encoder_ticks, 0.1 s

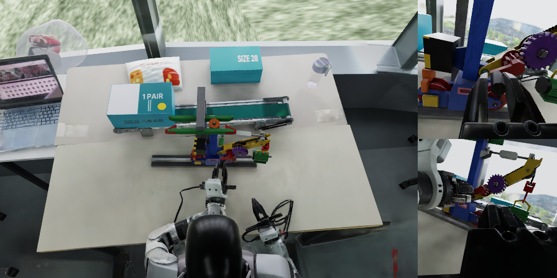R joints 24 -27 10 -16 2 -46 -2, 209 -127 127, 89 37 28, 29 -92 27, 0. L joints -39 19 -60 -8 -34 -6 63, 334 -29 133, 99 -14 5, -15 -96 22, 15. Camera -30 8 1063, 45 0 -90, -3 -100 -2
2326,1744,2166,1863,2074,1523,2021,0,1600,2262,1364,1953,1664,1974,2767,15

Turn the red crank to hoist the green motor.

2326,1744,2166,1863,2074,1523,2021,0,1598,2247,1351,1956,1677,1981,2776,0
